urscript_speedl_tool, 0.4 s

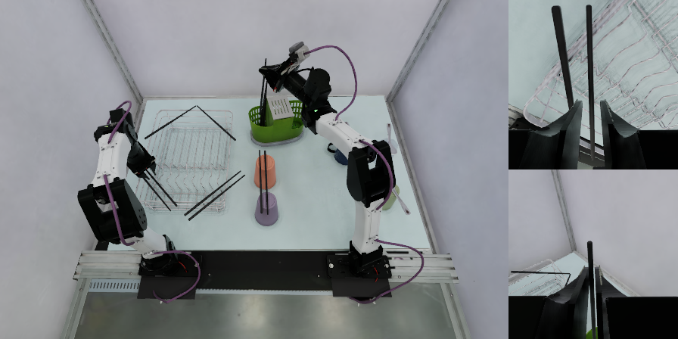R 16 603 719, -74 -26 62, 62 9 78, 4. L -378 820 468, -13 97 18, 74 -3 68, 18. Camera 960, -2 86 50, 100 2 0

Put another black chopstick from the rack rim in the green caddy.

speedl(in_tool([-0.165, 0.046, 0.003, -0.06, -0.22, 0.13]), a=5) # right
rq_move(255) # right
speedl(in_tool([-0.006, -0.001, 0.038, 0.07, -0.12, 0.01]), a=5) # left
rq_move(203) # left
